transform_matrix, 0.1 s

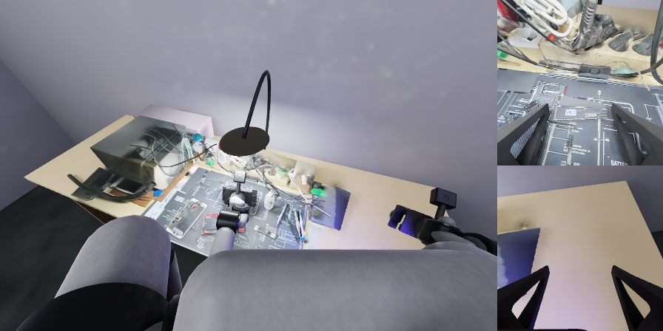R 313 -433 133, 61 -34 -71, -49 -87 -1, 89. L 507 85 25, 84 -15 -52, -18 -98 -1, 88. Base. Camera 63 61 633, 69 0 -72, 0 -100 1
right matrix: 0.617 -0.495 0.611 0.313 -0.356 -0.869 -0.344 -0.433 0.701 -0.006 -0.713 0.133; gripper: 0.089
left matrix: 0.508 -0.183 0.841 0.507 -0.100 -0.983 -0.153 0.085 0.855 -0.006 -0.518 0.025; gripper: 0.088
base: 0.000 0.000 0.000

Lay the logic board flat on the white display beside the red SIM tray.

right matrix: 0.618 -0.495 0.611 0.313 -0.357 -0.869 -0.343 -0.433 0.701 -0.006 -0.713 0.133
left matrix: 0.503 -0.183 0.845 0.507 -0.101 -0.983 -0.153 0.085 0.859 -0.008 -0.513 0.025; gripper: 0.090
